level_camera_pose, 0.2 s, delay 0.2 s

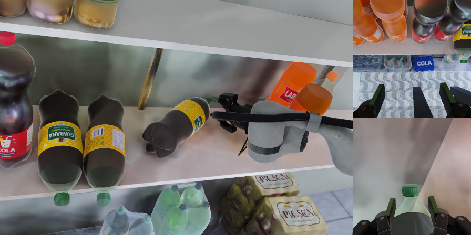R 351 654 868, -58 41 70, 35 91 -24, 53. L -306 318 255, -15 89 44, 94 -1 34, 85. Camera 718, 21 64 74, 95 -31 0
R588663467442541570535591476053 L424580314485589544594499534085

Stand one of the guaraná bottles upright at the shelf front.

R583666474441541570535591477046
